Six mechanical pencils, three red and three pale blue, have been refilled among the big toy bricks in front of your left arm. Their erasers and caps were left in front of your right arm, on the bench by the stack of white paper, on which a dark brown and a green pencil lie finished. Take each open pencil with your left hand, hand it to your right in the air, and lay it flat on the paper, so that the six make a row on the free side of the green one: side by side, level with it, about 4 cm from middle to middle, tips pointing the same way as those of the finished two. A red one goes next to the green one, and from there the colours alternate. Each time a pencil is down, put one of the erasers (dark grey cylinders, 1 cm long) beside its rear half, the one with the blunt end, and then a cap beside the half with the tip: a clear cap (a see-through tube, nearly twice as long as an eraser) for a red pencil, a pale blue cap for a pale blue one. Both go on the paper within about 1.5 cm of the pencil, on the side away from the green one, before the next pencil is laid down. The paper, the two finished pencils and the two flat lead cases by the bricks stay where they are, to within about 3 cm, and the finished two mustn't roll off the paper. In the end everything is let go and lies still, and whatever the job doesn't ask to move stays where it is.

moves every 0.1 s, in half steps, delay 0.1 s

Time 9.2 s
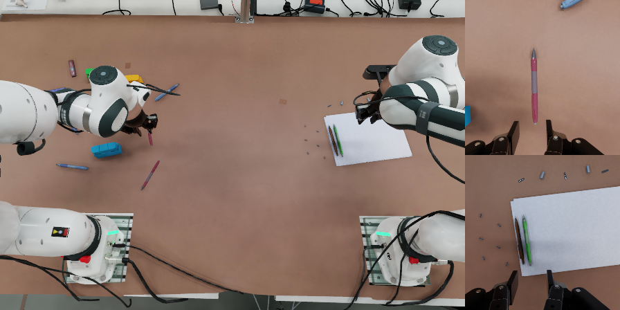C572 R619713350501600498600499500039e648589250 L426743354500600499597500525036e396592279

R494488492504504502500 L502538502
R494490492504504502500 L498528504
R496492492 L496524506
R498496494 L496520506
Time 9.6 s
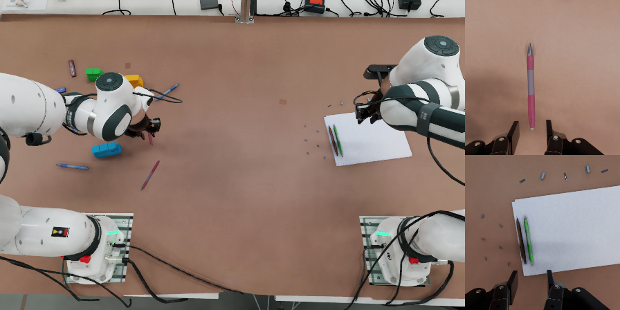C572 R618712350500600499600500498039e648590249 L427749353500600499597500525036e396594285

L494520508
L494518508
L494518508
R500504502 L496520508
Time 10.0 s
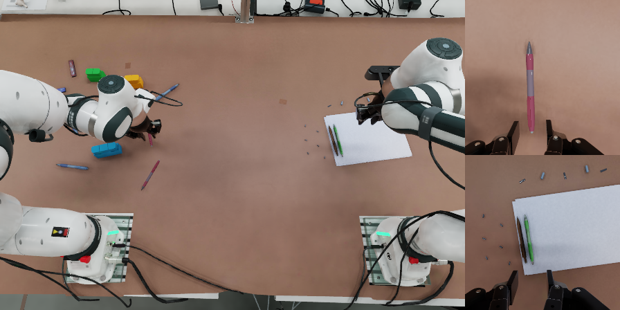C572 R618711349500600500600500498039e648590247 L427751353500600499597500525036e396595288

R500502504 L496514508
R500502504 L496510508
R500502504 L498506508
R500502504 L498502510
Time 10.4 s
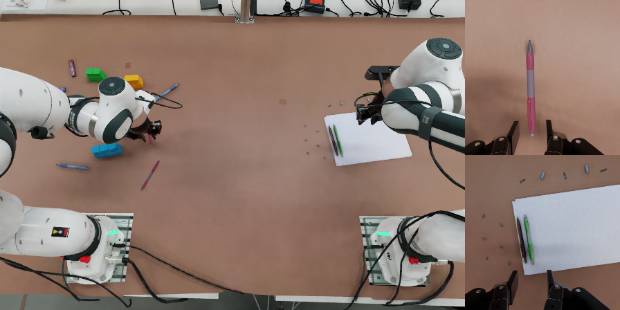C572 R618711349500600500600500498039e648590247 L427753353500600499597500525036e396595289

R500502504 L498502510
R500502504 L498502508
R500502504 L498502506
R500502504
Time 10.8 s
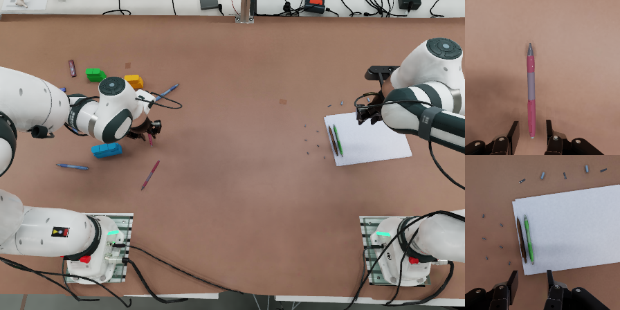C572 R618711349500600500600500498039e648590247 L426753354500600500597500525036e396596290

R500502504
R500502504
R500502504
R500502504
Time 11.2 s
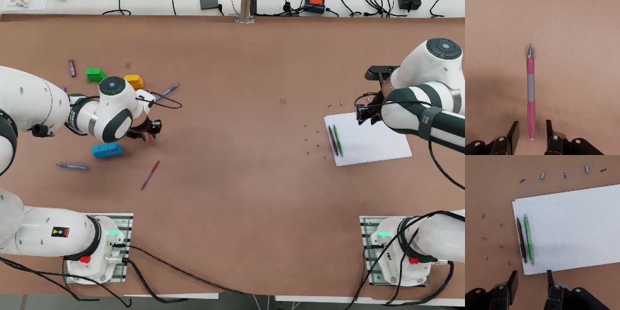C572 R618711349500600500600500498039e648590247 L426754354500600500597500525036e396596290

hold
hold
hold
hold
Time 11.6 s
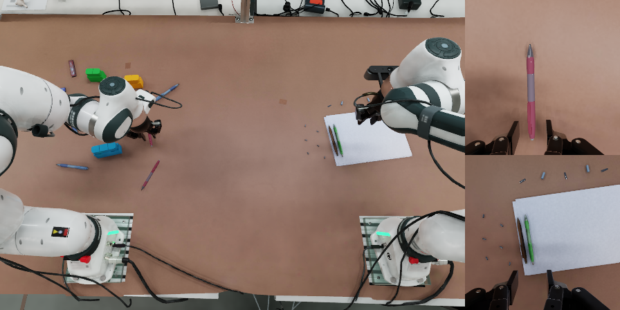C572 R618711349500600500600500498039e648590247 L426754354500600500597500525036e396596290

hold
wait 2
L498508498
L496516498
L496518498
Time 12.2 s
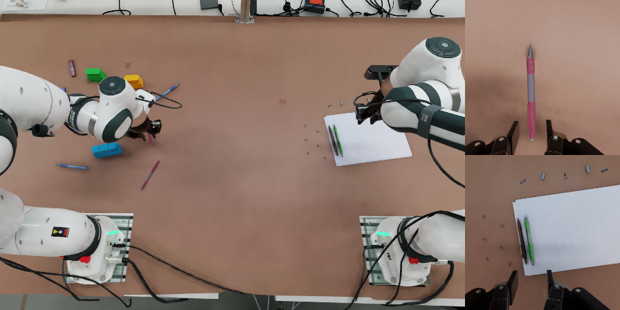C572 R618711350500600500600500498039e648590248 L426754354500600500597500525036e396596291

L498522496
L498522494
L500520496
L500518496
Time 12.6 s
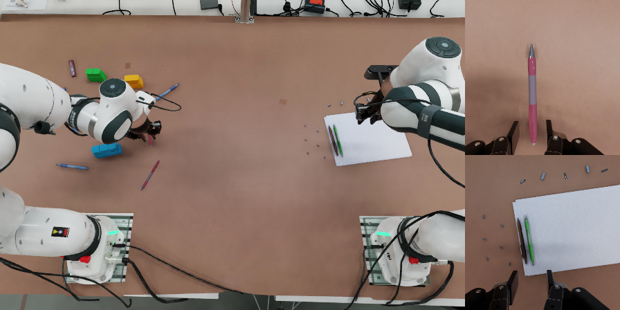C572 R618711350500600500600500498039e648590248 L426756354500600500597500525036e396597293

L502514498
L502510498
L504508498
L504506498
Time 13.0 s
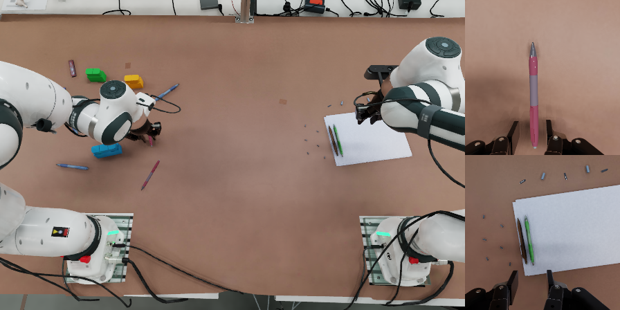C572 R618711350500600500600500498039e648590248 L425758354500600500597500525036e396598295

L504504500
L504504500
L504506500
L506506498
L506506498
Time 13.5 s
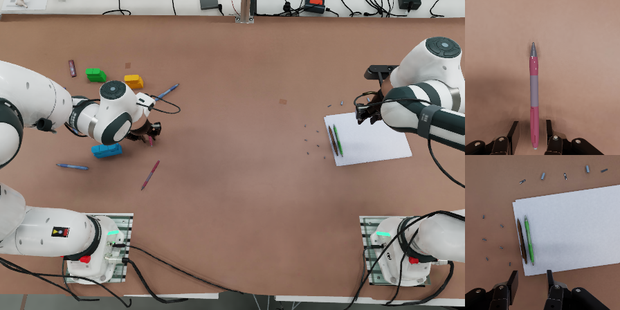C572 R618711350500600500600500497039e648590248 L425758354500600500597500525036e396598295

L506506498
L506504500
L504504500
L504504500
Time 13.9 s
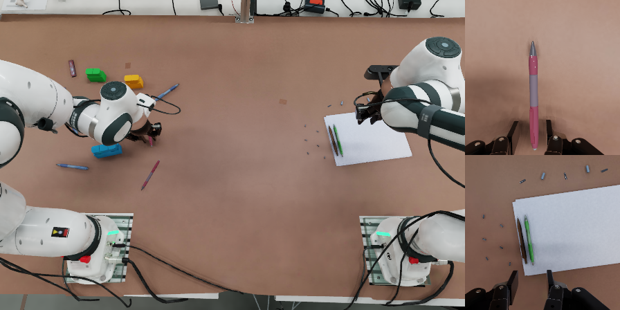C572 R618711350500600500600500498039e648590248 L425759354500600500597500525036e396598296

L502504500
hold
hold
hold
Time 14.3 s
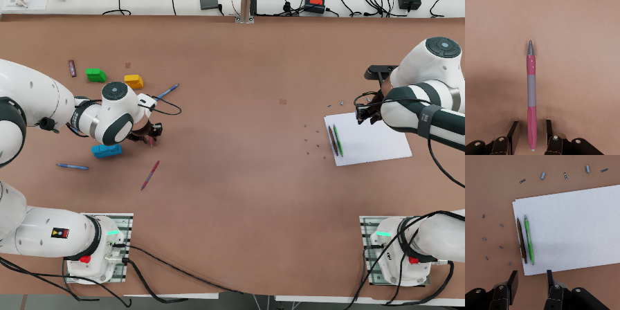C572 R618711350500600500600500498039e648590248 L426760354500600500597500525036e397598296

hold
hold
L500498500500500500464
L500498500500500500464
L500500500500500500464
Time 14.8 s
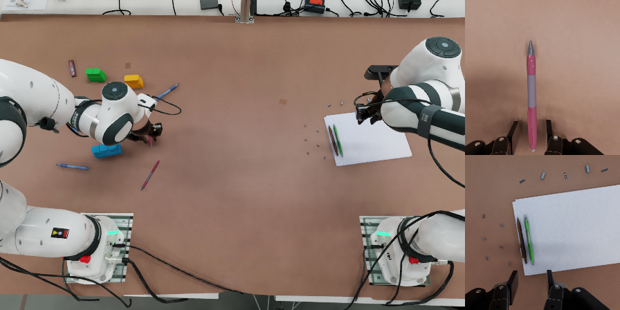C572 R618711350500600500600500498039e648590248 L426760354500600500597500525028e397598297

L500500500500500500479
L500500498500500500491
L500500498500500500491
L500500498500500500491
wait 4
L500478498
L500456500
L500428498
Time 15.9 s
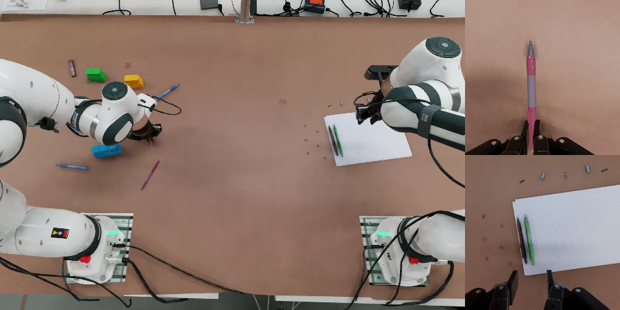C572 R618711350500600500600500498039e648590248 L426760354500600500597500525009e397598296

L498400498
L492380496
L488370494
L492370490500506500491
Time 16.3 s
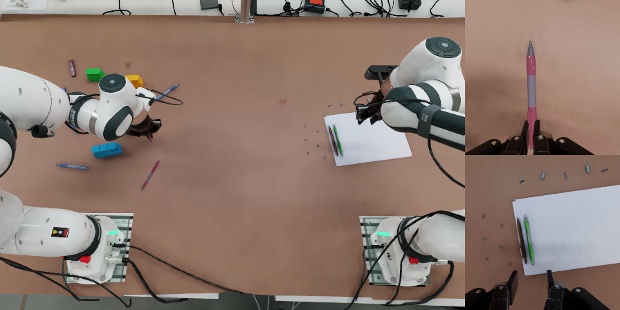C572 R618711350500600500600500498039e648590248 L427750355500600500596500526009e396595287

L496376486500506500491
L510384486500508498491
L526390486500508498491
L550402488498510490491
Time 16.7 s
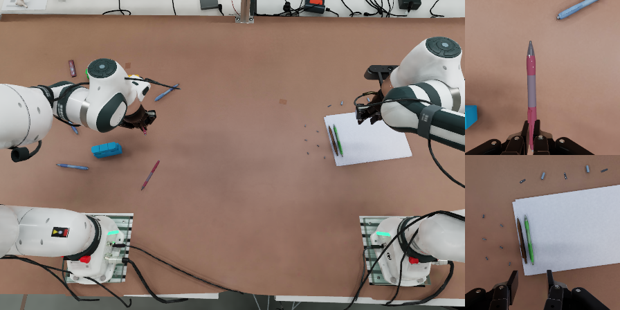C572 R618711350500600500600500498039e648590248 L426734356498600501597501525009e396591272

L568412489498510482491
L586430491496510472491
L594446491496510464491
L598464493496510460491
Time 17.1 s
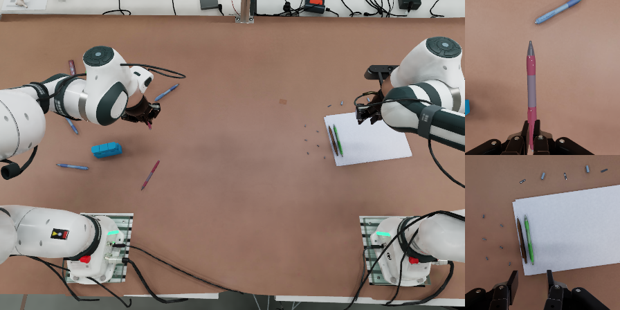C572 R618711350500600500600500498039e648590248 L436723356506600501597494522009e395590264

L598476495496510458491
L600486501498510458491
L604494507500510456491
L608502511500510456491
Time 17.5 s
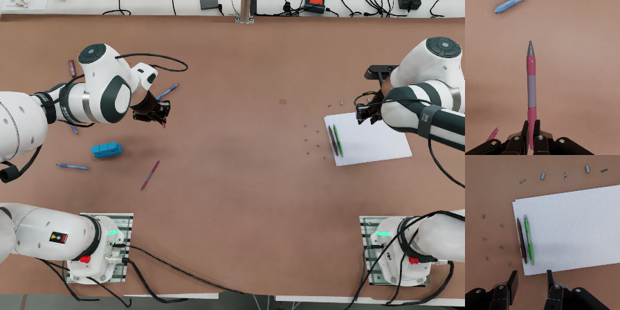C572 R618711350500600500600500498039e648590248 L450720355525597500595476518009e395590264

L610508513500508456491
L610510517502508456491
L610508519502508456491
L610506519502508458491
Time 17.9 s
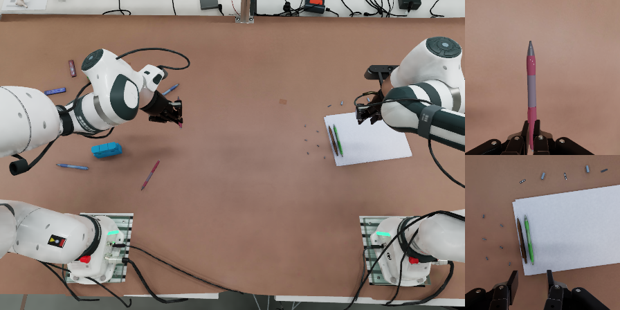C572 R618711350500600500600500498039e648590248 L464721355544590499589456515009e397591270

L610504521504508458491
L612504523504506456491
L612504521504506456491
R480502508 L614504519504506456491
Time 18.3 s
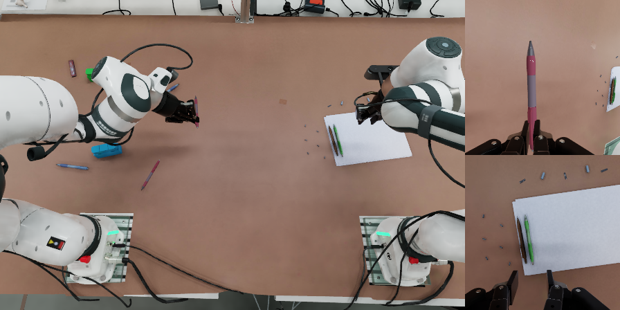C572 R618711349500600500600500498039e648590248 L478722357561579499579440512009e400593278

R460504518 L616500519504506454491
R434508531 L620498519506506454491
R412510545 L620496519506506454491
R396516557 L620496519506504454491
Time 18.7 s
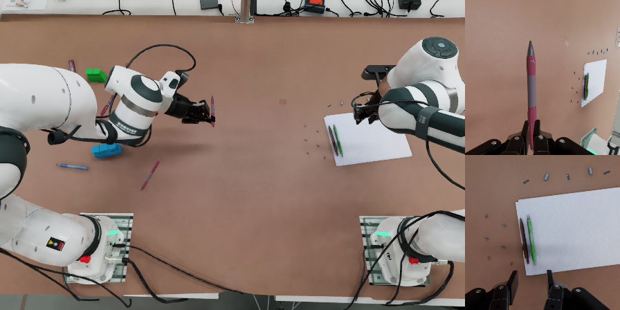C572 R615711350501600501600499499039e647590248 L493723358575566498566426510009e404596288

R388524563 L620496521506504452491
R385530565 L618496521508502452491
R383532565496504502500 L618494523508502452491
R383534565496504504500 L616494525508500452491
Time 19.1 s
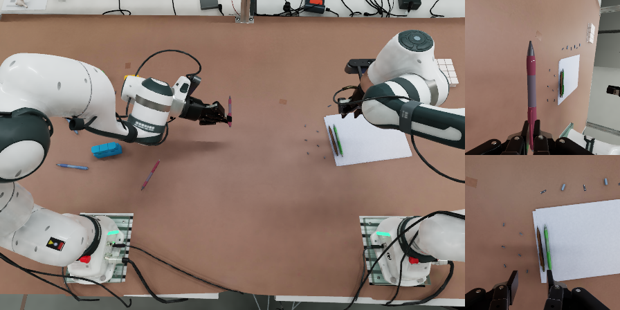C572 R603711356501600502600499500039e645589257 L508724358587550496550414507009e408602298

R381532565496504504500 L616490525508498452491
R382532563496504504500 L616490527510498452491
R382530561496504504500 L616488527510496452491
R382530559496506504500 L616486527510496452491
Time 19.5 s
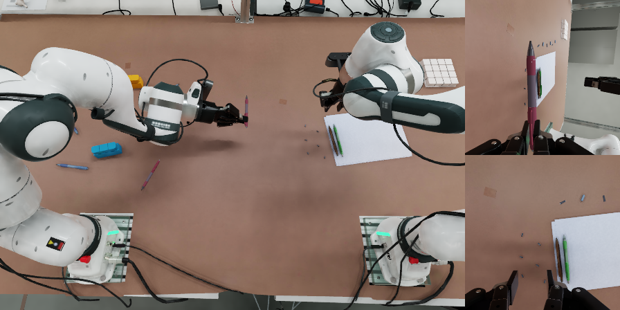C572 R590712363501600502600499500039e641590269 L522725358595532495532405505009e413610309

R380532557496506502500 L616486525510494452491
R380530551496506502500 L616486525508494454491
R378530543494504502500 L616486525506492456491
R376530533494504502500 L606484527506492466491
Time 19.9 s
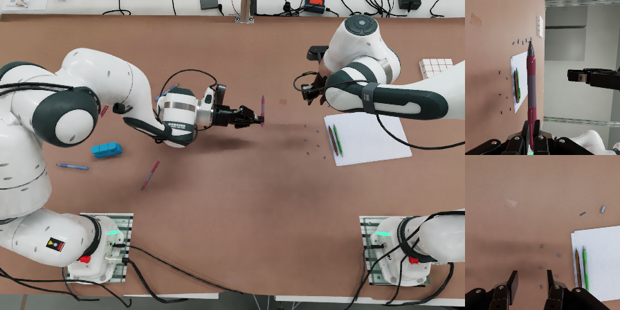C572 R576713369501600503600499500039e638593280 L537726358599513494513401503009e417620318

R382530525494506502500 L592482529506490476491
R404528517494506502500 L568478529506490484491
R418536511494506500500 L554472526506490488491
R432542509494506500500 L542472524506490490491
